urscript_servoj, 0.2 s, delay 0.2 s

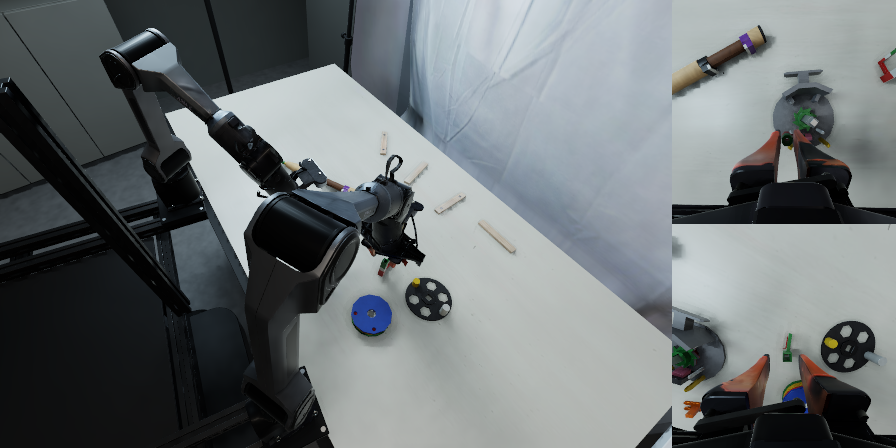R joints 25 103 -61 1 45 2, 319 -157 71, 14 5 -99, 37 -93 1, 34. L joints -53 101 -58 22 44 -74, 220 28 74, 34 0 -94, -4 -100 -1, 13. Camera 14 -423 688, 33 51 -79, 84 -54 1
servoj([0.4306, 1.8001, -1.0669, 0.0105, 0.7861, 0.0279]) # right
rq_move(168) # right
servoj([-0.9314, 1.7704, -1.0123, 0.3833, 0.7609, -1.2911]) # left
rq_move(222) # left

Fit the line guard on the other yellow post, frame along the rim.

servoj([0.4110, 1.7859, -1.0551, 0.0266, 0.7774, -0.0057]) # right
rq_move(167) # right
servoj([-0.9423, 1.7810, -1.0222, 0.3876, 0.7542, -1.3042]) # left
rq_move(255) # left
